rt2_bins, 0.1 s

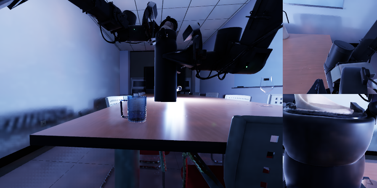R 336 -69 212, -2 100 4, 100 2 -1, 67. L 403 -97 320, -20 -98 -8, -98 19 3, 0. Camera -63 -7 118, 100 2 -2, 2 -100 0

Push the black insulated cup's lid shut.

0 128 128 128 128 128 128 178 122 131 131 133 127 128 255
